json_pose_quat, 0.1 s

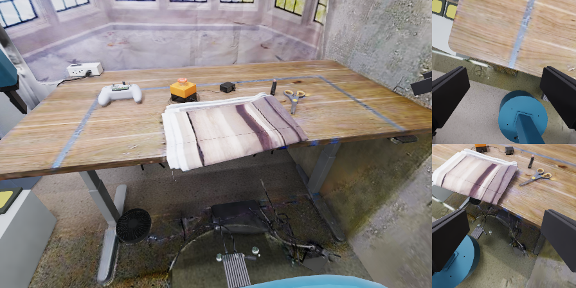R 354 -473 235, 65 36 -67, 48 -88 0, 72. L 489 349 183, 36 10 -93, 26 -97 0, 72. Base. Head -10 39. Camera 58 -10 386, 76 -14 -63, -18 -98 0
{"right": {"position": [0.354, -0.473, 0.235], "rotation": [0.101, -0.885, -0.227, -0.395], "gripper": 0.072}, "left": {"position": [0.489, 0.349, 0.183], "rotation": [0.024, -0.973, -0.130, -0.188], "gripper": 0.072}, "base": [0.000, 0.000, 0.000], "head": [-0.180, 0.680]}

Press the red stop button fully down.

{"left": {"rotation": [0.024, -0.973, -0.131, -0.189]}, "base": [0.010, 0.000, 0.000]}
